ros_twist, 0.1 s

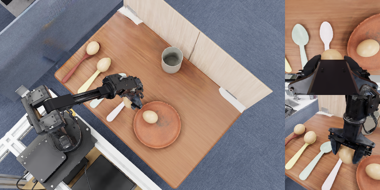R 214 -69 71, -9 3 -100, -2 -100 -3, 43. Camera 51 -298 1210, 17 18 -97, 67 -74 -2

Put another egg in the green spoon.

twist: {linear: {x: 0.042, y: 0.101, z: -0.013}, angular: {x: -0.08, y: 0.08, z: -0.64}}
gripper: {position: 0.035}
